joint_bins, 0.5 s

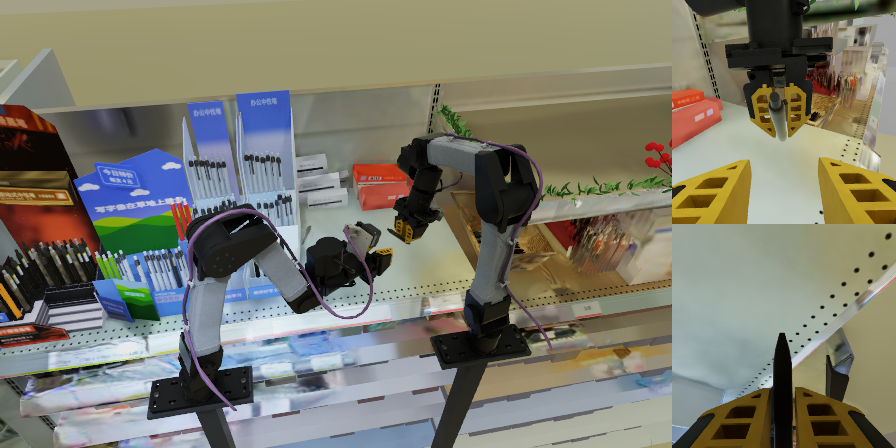R joints 13 98 77 -77 -17 69, 258 -201 258, -18 27 -95, -85 -53 1, 10. L joints -68 107 37 67 -9 1, 205 -121 289, 52 -85 -4, -85 -52 -2, 36. Camera -507 117 1004, 74 -13 -66, -18 -98 0

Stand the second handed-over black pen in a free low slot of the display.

128 128 128 128 128 128 13 132 125 149 99 134 128 97
